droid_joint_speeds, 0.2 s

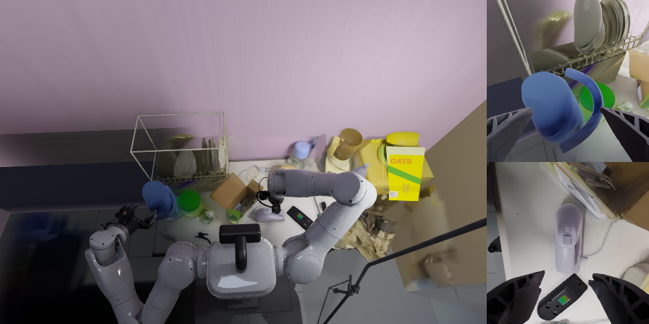R joints 49 -53 -64 -126 70 39 29, 301 -176 177, -1 -1 -100, 100 -2 -1, 56. L joints 139 -61 -168 -130 -28 46 -69, 257 405 302, 76 -29 -58, -38 -92 -3, 79. Camera -144 -5 1381, 50 -2 -87, -4 -100 0

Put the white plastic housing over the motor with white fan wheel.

done
